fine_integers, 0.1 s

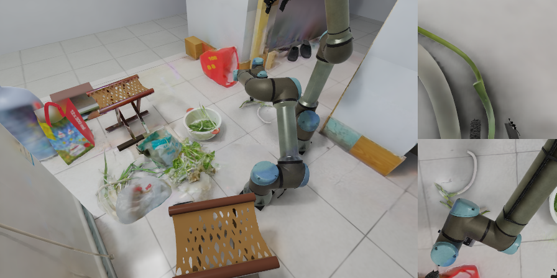R 360 -246 698, 20 -7 -98, 31 95 0, 87. L 481 -416 29, -1 0 -100, 68 -73 0, 21. Camera -152 790 1014, 45 -49 -74, -74 -67 0
36027,-24554,69833,4565,28946,-520,8705,48116,-41631,2855,-29217,-11485,113,2051

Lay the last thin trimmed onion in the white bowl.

36018,-24548,69844,4560,28947,-532,8714,48048,-41621,1515,-29192,-11484,147,2024
